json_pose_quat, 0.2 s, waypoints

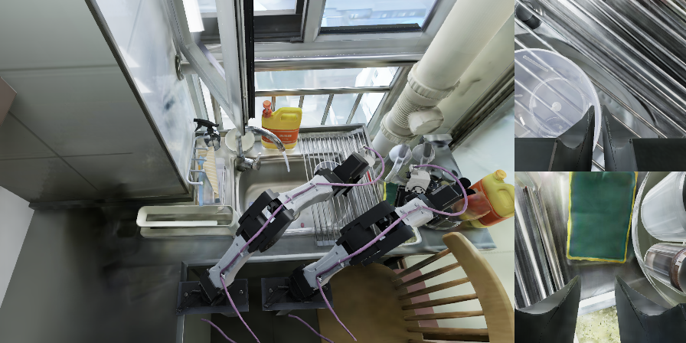R 259 -520 57, 65 -18 -73, -21 -98 5, 31. L 340 -330 79, 48 -52 -71, -77 -63 -6, 6. Camera -114 -4 982, 50 -2 -87, -4 -100 0
{"right": {"position": [0.259, -0.520, 0.057], "rotation": [0.063, 0.927, -0.090, 0.360], "gripper": 0.031}, "left": {"position": [0.340, -0.330, 0.079], "rotation": [0.138, 0.830, -0.405, 0.357], "gripper": 0.006}}

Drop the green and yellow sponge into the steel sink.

{"right": {"position": [0.258, -0.519, 0.043], "rotation": [0.056, 0.931, -0.097, 0.348]}, "left": {"position": [0.340, -0.332, 0.077], "rotation": [0.131, 0.830, -0.404, 0.363], "gripper": 0.000}}
